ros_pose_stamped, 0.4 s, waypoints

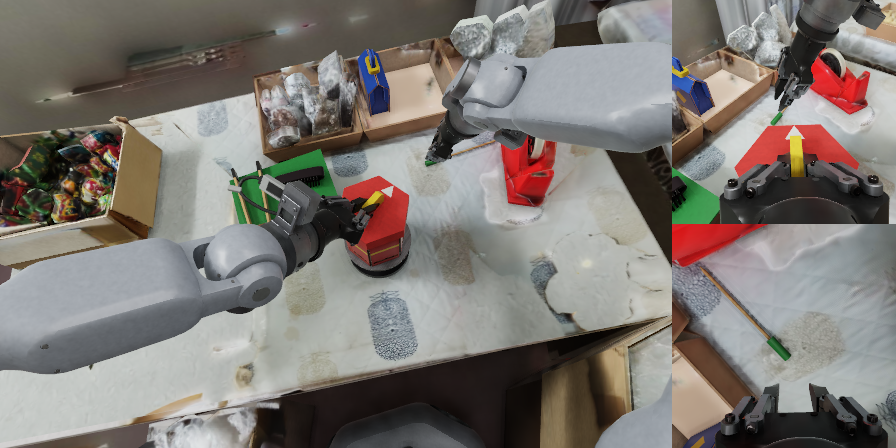R 609 -291 97, 36 13 -92, -72 66 -19, 33. L 474 -126 208, 41 -66 -63, -85 -53 0, 12. Camera 137 -56 851, 45 0 -89, -27 -95 -14
right_pose: {position: {x: 0.6090, y: -0.2914, z: 0.0971}, orientation: {x: -0.409, y: 0.891, z: -0.016, w: 0.194}}
right_gripper: {position: 0.0328}
left_pose: {position: {x: 0.4740, y: -0.1258, z: 0.2085}, orientation: {x: 0.790, y: -0.437, z: 0.375, w: 0.207}}
left_gripper: {position: 0.0120}

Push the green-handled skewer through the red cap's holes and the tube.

right_pose: {position: {x: 0.6241, y: -0.3027, z: 0.0858}, orientation: {x: -0.591, y: 0.801, z: -0.030, w: 0.097}}
right_gripper: {position: 0.0323}
left_pose: {position: {x: 0.4739, y: -0.1258, z: 0.2085}, orientation: {x: 0.790, y: -0.437, z: 0.376, w: 0.207}}
left_gripper: {position: 0.0000}
